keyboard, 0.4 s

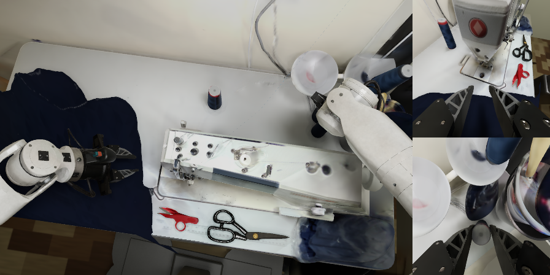R 336 864 311, 26 93 27, 72 0 -69, 31. L -195 870 185, 65 74 14, 21 0 -98, 31. Camera 985, 0 96 28, 100 0 0

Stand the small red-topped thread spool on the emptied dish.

R> a4 r25 s4 x9
